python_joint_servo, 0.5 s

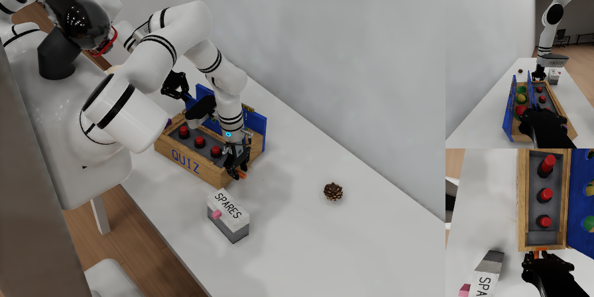R joints 115 115 -62 61 34 28 -94, 372 -100 52, 12 -5 -99, 98 17 11, 29. L joints -42 -75 160 46 2 60 -49, 387 143 148, 21 -82 -54, -98 -18 -10, 5. Camera -260 -773 1032, 46 55 -70, 76 -65 0
right.servo_j([1.998, 2.007, -1.079, 1.068, 0.598, 0.494, -1.649])
right.gripper.move(0.029)
left.servo_j([-0.730, -1.315, 2.798, 0.805, 0.034, 1.050, -0.855])
left.gripper.move(0.005)

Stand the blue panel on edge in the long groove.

right.servo_j([1.973, 2.019, -1.066, 1.042, 0.552, 0.485, -1.611])
right.gripper.move(0.030)
left.servo_j([-0.717, -1.325, 2.746, 0.809, 0.121, 1.029, -0.894])
left.gripper.move(0.000)
